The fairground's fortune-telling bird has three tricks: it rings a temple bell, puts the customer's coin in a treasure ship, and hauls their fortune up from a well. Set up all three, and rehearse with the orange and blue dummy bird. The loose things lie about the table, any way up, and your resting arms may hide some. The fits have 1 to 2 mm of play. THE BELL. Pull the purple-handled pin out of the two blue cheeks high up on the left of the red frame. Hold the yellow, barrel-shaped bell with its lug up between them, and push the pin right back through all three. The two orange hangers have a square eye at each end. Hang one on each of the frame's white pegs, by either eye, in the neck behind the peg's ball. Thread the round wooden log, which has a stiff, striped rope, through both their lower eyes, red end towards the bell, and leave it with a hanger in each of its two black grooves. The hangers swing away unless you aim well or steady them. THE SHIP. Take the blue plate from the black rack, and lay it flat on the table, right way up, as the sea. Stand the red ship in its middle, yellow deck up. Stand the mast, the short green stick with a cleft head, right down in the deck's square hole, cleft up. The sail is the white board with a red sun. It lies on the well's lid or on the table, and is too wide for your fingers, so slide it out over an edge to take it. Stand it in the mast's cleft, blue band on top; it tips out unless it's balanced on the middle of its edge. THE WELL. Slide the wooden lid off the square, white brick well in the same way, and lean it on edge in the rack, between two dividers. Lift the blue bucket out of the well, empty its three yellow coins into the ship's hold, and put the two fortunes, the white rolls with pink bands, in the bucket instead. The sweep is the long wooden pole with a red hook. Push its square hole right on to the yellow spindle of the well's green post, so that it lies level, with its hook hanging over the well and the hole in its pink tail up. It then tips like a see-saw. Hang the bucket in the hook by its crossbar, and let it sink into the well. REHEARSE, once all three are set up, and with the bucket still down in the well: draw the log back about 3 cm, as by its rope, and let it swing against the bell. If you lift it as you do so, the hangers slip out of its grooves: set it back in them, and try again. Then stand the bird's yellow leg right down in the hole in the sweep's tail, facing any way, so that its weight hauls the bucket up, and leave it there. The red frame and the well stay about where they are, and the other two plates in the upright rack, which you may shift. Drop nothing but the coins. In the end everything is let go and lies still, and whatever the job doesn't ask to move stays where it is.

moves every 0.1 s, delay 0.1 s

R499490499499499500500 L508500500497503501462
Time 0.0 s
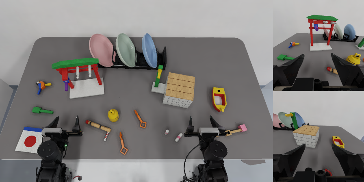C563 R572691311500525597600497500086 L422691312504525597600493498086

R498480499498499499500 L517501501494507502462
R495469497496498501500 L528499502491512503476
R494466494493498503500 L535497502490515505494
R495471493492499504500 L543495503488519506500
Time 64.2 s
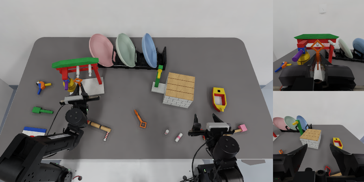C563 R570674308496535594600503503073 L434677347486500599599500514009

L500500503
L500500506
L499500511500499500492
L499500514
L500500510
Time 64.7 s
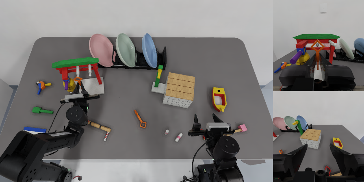C563 R570674308496535594600503503073 L433678350485501599599500515009

L500500508
L499500509
L499500508
L500501506
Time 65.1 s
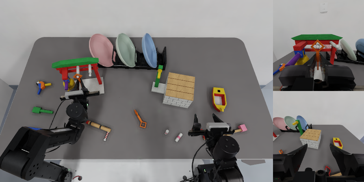C563 R570674308496535594600503503073 L433677353485500599599500515009

L501502505
L501505504
L501506502
L501505501
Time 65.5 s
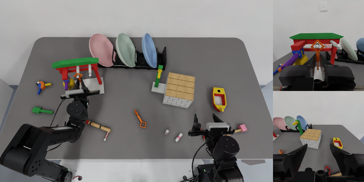C563 R570674308496535594600503503073 L433679355485501599599501515009

L500504500
L500503500
hold
hold
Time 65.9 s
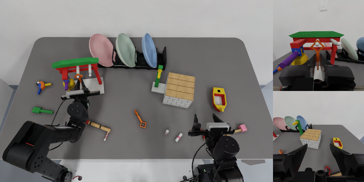C563 R570674308496535594600503503073 L433680355485501599599500515009

hold
L500501501500500500514
L501500500500500500514
L500500500500500500511
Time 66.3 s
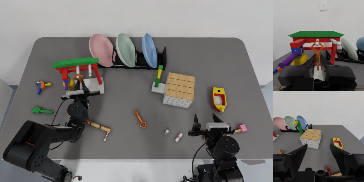C563 R570674308496535594600503503073 L433680355485501599599500515015

L500500500
hold
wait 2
L501500496
L501500492
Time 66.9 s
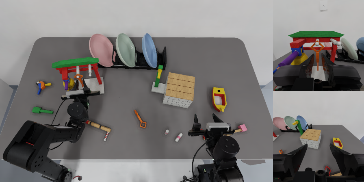C563 R570674308496535594600503503073 L433680355485501599599500515022

L501500487
L501500486
L501500488
L500500490
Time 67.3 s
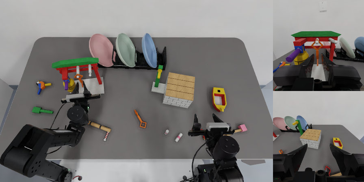C563 R570674308496535594600503503073 L434680350486501599599500514022

L500500491
L500500492
L500500492
L500499492
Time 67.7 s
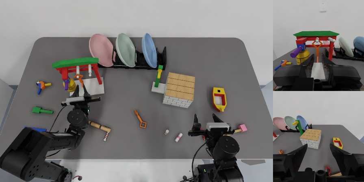C563 R570674308496535594600503503073 L434680347486501599599500514022

L500499494
L499500497
hold
hold
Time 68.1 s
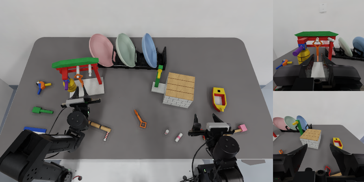C563 R570674308496535594600503503073 L434680345485501599599500515022

hold
R492505502496498500463 L497493495501500499518
R484509504492496500463 L494486490503500499518
R474516506485495499478 L490479483504501498510
R468521507481494498500 L487476478503502499500
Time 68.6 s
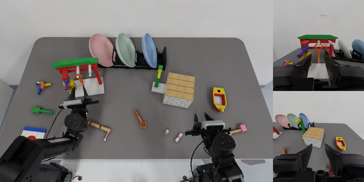C563 R565676309491542590600503509039 L433675342485497599599498515038

R461526508477492497500 L483476472501503500500
R456528508475491497500 L482482468497505501500
R452529507475490496500 L483495463491506502500
R451528506476490496500 L485508460487507503500
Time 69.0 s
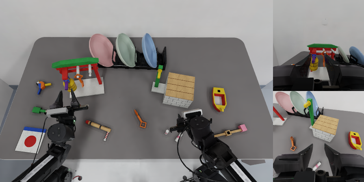C563 R548685312483568572598502521037 L425662330488491599599496511039

R450527504477489495500 L488523461480507503500
R449526503478488494500 L491529463476508503500
R449526501478488493500 L495530469476507501500
R449526500479489492500 L499529474477506500500
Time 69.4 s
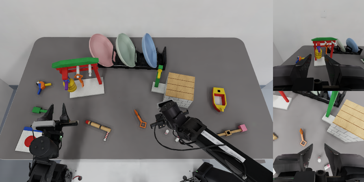C563 R528694315481587546593502536037 L420666315495511599600501505039

R454524499481490491500 L501521483481504499500
R460522498482491491500 L501514490485503499500
R471518497486493492500 L502507495492502499500
R480515495488495493500 L502501498
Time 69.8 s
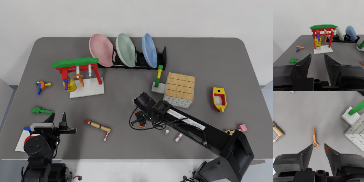C563 R509702316485596523588502548037 L419674310499533594600500501039

R492510495493497495500 L501498499
R499506495496499497500 L501497499
R503504496498500498500 L501497499
R502504497 L501497499
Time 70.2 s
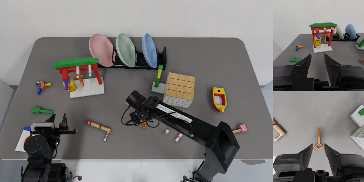C563 R505704315488598516587502550037 L419674310500535594600500500039

R502504497 L501497500
R502505497
R502504497
R502503498
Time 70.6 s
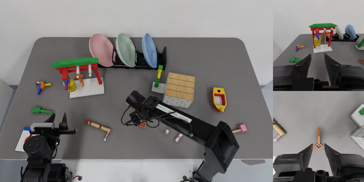C563 R505705315489598516587502550037 L420674310500535594600500500039

R501501499
hold
hold
hold
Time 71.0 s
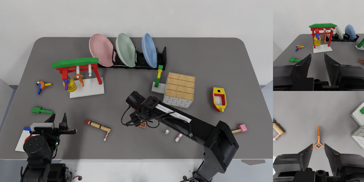C563 R506705315490598515586501550037 L420674310501535594600499500039

hold
R499506501
R499512502
R498518504
R497519506
R497516506
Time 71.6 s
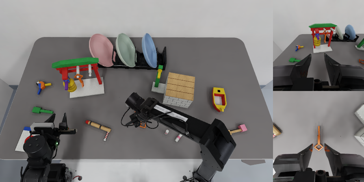C563 R505710315491599514587501550037 L420674310501535594600499500039

R497512505
R497510504
R498509504
R498508503
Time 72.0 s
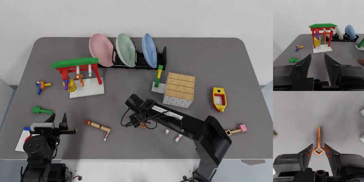C563 R505715316490598515587501550037 L420674310501534594600499500039

R498506503
R498506503
R499507503
R499506502
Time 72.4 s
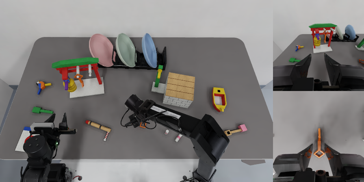C563 R504718317490598515587501550037 L420674310501535594600499500039

R499503502
R499501502
R499501501501499501463
R499501501501499501463
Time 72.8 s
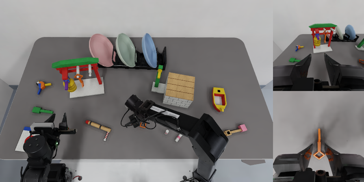C563 R504719317490598515587501550029 L420674310501534594600499500039

R499500501501500501478
R499499501500500501492
R500499501500500501492
R500499500500500500492
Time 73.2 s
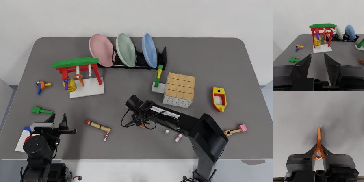C563 R504719317490598515587501550008 L420674310501534594600499500039

hold
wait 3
R500493500
R500487501
R495481503501499504492
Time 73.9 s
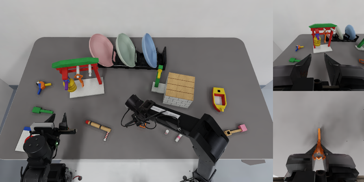C563 R504718317489598515586502550008 L420674310501534594600499500039

R492478505502497507492
R484477509504494514492
R478477513505492519492
R470478516507489524492
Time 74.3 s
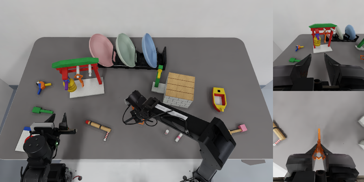C563 R500709320477596518584510554008 L420674310501534594600499500039

R466479517509486526492
R463478517511484527492
R462476517512483527492
R462475516514482526492
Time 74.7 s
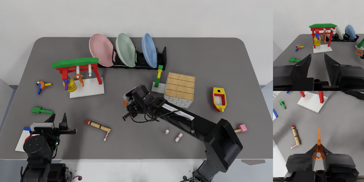C563 R489702325445581520567529568008 L420674310501534594600499500039

R462476515514482526492
R462478515515482525492
R462477516516482525492
R462475517517482525492
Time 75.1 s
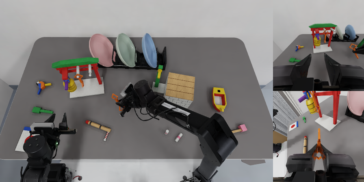C563 R476694330419556516540534585008 L420674310501534594600499500039

R461472518517482526492
R461471519518481525492
R461472518518481523492
R464474517518482520492
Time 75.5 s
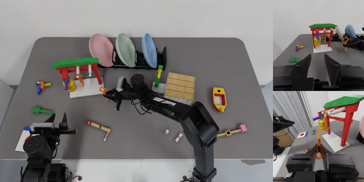C563 R461686338403526504510524596008 L420674310501534594600499500039

R468477515517483518492
R476484513513486514492
R483491511509489510492
R491497510505493505492
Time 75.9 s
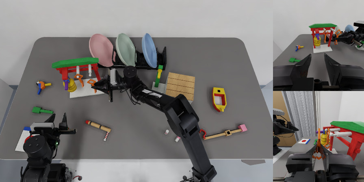C563 R449679344401505488488505599008 L420674310501534594600499500039

R497501508502496502492
R500503505
R501505502
R500506500
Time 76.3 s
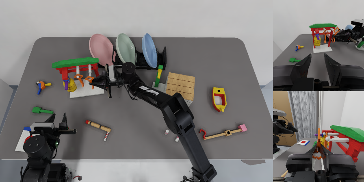C563 R447677347401502484484500599009 L420674310501534594600499500039

R500506500
R500506500
R501506500
R501504500
hold
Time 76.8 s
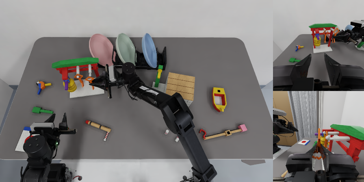C563 R447678347401502483483501599009 L420674310501534594600499500039

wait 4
R500501503
R499502506
R499503511500501500492
R499502513
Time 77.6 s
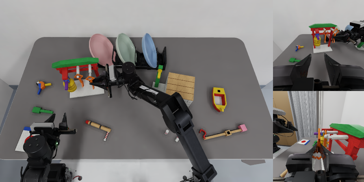C563 R447679349401502483483501599009 L420674310501534594600499500039

R499501509
R499500508
R498500508
R499500508
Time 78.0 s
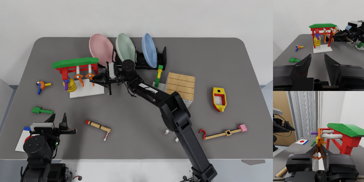C563 R446679352401502484484501599009 L420674310501534594600499500039

R499501506
R499502504
R499504502
R500506501
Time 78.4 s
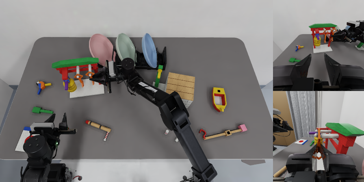C563 R446680354401502484484501599009 L420674310501534594600499500039

R500505501
R500504500
R500502500
hold
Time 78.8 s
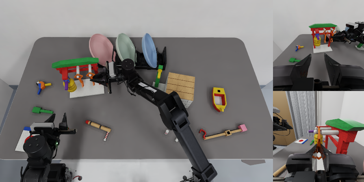C563 R446682355401502484484502599009 L420674310501534594600499500039

hold
hold
R500500500500500501514
R500500500500500500514
R500501500500500500510
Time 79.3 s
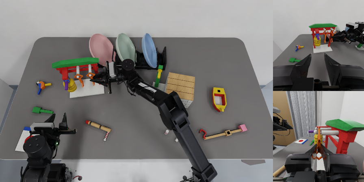C563 R446682355401502484484501599016 L420674310501534594600499500039

hold
hold
hold
R504500501
R508500501
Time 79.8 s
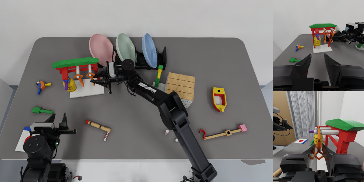C563 R446682355401502484484502599021 L420674310501534594600499500039

R513498502
R514494502
R513492501
R510494500
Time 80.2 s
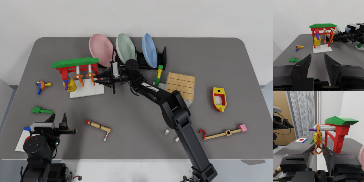C563 R451684356401502484484502599021 L420674310501534594600499500039

R508495500
R507495500
R508494500
R508494500
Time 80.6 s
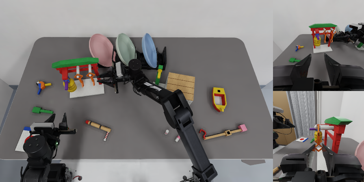C563 R454684356401502484484502599021 L420674310501534594600499500039

R506494501
R502494500
R500494499
R500495499
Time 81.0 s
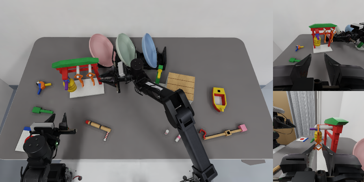C563 R456683356401502484484502599021 L420674310501534594600499500039

R500495499
R500495499
R500496499
R499498500
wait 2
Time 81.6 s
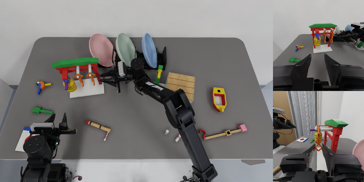C563 R456682356401502484484501599021 L420674310501534594600499500039

hold
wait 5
R502505493498503497524
R505509485497506494524
R507511476497510490512
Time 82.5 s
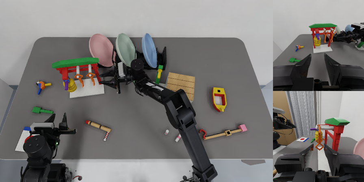C563 R457684354401504486486505599038 L420674310501534594600499500039

R508513470498512487500
R509517464497514482500
R510521461497515479500
R510521460498514476500
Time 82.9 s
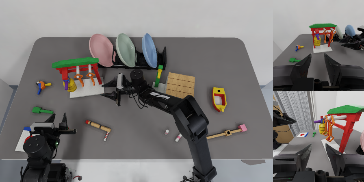C563 R460689340403523499502512599045 L420674310501534594600499500039

R509522460498512474500
R510523459498511472500
R510524458498510471500
R511525458498510471500
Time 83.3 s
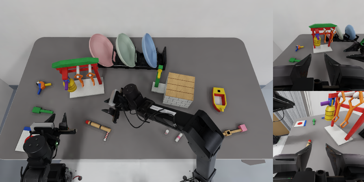C563 R462696323417554511520511597045 L420674310501534594600499500039

R512525458498509471500
R512522462499509474500
R511517469500508477500
R508510479501507482500
